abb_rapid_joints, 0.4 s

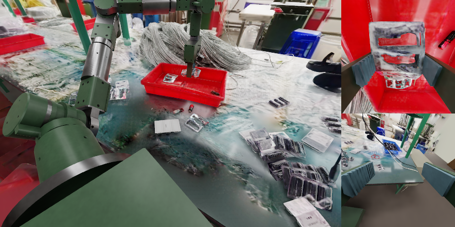R joints 134 23 -39 -124 121 99 33, 263 -473 322, 93 -2 -37, 10 -95 29, 86. L joints -39 48 36 -75 -119 90 36, 648 506 64, 0 0 -100, -87 -50 0, 62. Torso joints 471. Base. Head 49 41. Camera 118 43 399, 49 57 -66, 76 -65 0
T_ROB_R: MoveAbsJ [134.3,22.9,-38.7,-124.2,121.0,98.6,33.0], vmax, fine, tool0;
T_ROB_R: g_MoveTo 85.7;
T_ROB_L: MoveAbsJ [-38.8,48.3,36.1,-75.5,-118.9,89.8,35.6], vmax, fine, tool0;
T_ROB_L: g_MoveTo 62.3;
Set_torso [470.9];
Set_base [0.0,0.0,0.0];
Set_head [48.9,41.4];

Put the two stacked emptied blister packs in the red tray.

T_ROB_L: MoveAbsJ [-37.4,47.4,36.7,-77.9,-117.4,87.0,34.0], vmax, fine, tool0;
T_ROB_L: g_MoveTo 21.9;
